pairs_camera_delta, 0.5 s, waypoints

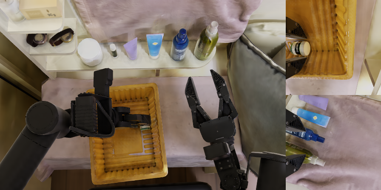R 149 -45 758, -25 -94 23, 90 -31 -30, 49. L -4 81 929, 52 14 84, 85 -17 -50, 42. Camera 950, -2 -25 -97

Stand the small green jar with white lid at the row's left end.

R: position x=+0 y=+0 z=+0 grip=+1 | L: position x=+2 y=+0 z=+1 rotation rx=+0.2 ry=+0.1 rz=-0.1 grip=-25
